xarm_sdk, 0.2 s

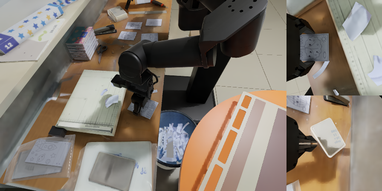R 445 -396 54, 49 6 -87, 7 -100 -3, 6. L 167 519 26, -1 -1 -100, -32 -95 2, 92. Camera 76 841 620, 14 -54 -83, -99 -15 -7
right.set_servo_cartesian([445.0, -395.5, 54.3, -178.1, -29.8, 3.1])
right.set_gripper_position(47)
left.set_servo_cartesian([167.3, 519.3, 26.2, 179.0, 0.5, -18.9])
left.set_gripper_position(734)

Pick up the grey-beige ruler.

right.set_servo_cartesian([449.2, -394.9, 48.5, -178.5, -30.2, 3.2])
right.set_gripper_position(36)
left.set_servo_cartesian([170.6, 489.1, 27.2, 178.6, 0.0, -16.4])
left.set_gripper_position(652)
